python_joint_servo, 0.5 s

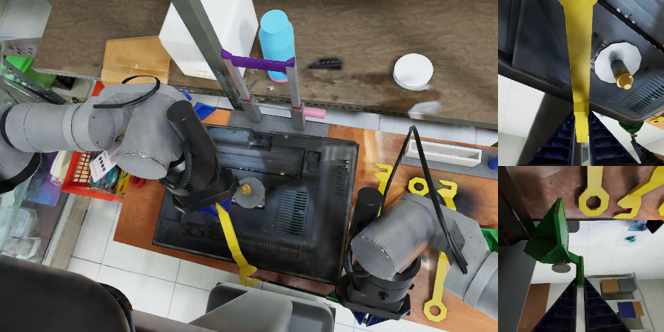R joints -38 -74 67 -122 -85 82 -34, 71 -275 116, -50 1 -87, -2 -100 0, 11. L joints -72 42 -66 -111 88 85 -23, 229 28 192, -22 -11 -97, 49 -87 -2, 18. Camera 179 -173 854, 22 23 -95, 18 -96 -20
right.servo_j([-0.670, -1.297, 1.164, -2.134, -1.476, 1.424, -0.589])
right.gripper.move(0.011)
left.servo_j([-1.256, 0.741, -1.154, -1.935, 1.534, 1.479, -0.396])
left.gripper.move(0.018)

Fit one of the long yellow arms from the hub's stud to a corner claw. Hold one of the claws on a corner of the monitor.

right.servo_j([-0.670, -1.300, 1.164, -2.136, -1.474, 1.421, -0.591])
right.gripper.move(0.000)
left.servo_j([-1.297, 0.569, -1.173, -1.920, 1.445, 1.480, -0.687])
left.gripper.move(0.000)
